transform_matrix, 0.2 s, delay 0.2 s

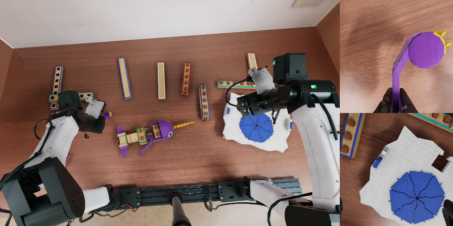R 286 -263 212, 30 2 -95, 25 -97 6, 96. L 298 312 47, 23 -6 -97, -27 -96 0, 5. Camera 72 31 786, 32 -2 -95, -7 -100 0
right matrix: 0.920 0.246 0.304 0.286 0.253 -0.967 0.018 -0.263 0.298 0.060 -0.953 0.212; gripper: 0.096
left matrix: 0.933 -0.274 0.235 0.298 -0.267 -0.962 -0.062 0.312 0.243 -0.004 -0.970 0.047; gripper: 0.005

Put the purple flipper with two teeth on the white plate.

right matrix: 0.921 0.247 0.302 0.287 0.253 -0.967 0.018 -0.263 0.297 0.060 -0.953 0.212; gripper: 0.097
left matrix: 0.671 -0.717 0.187 0.318 -0.703 -0.696 -0.146 0.258 0.235 -0.034 -0.971 0.098; gripper: 0.000
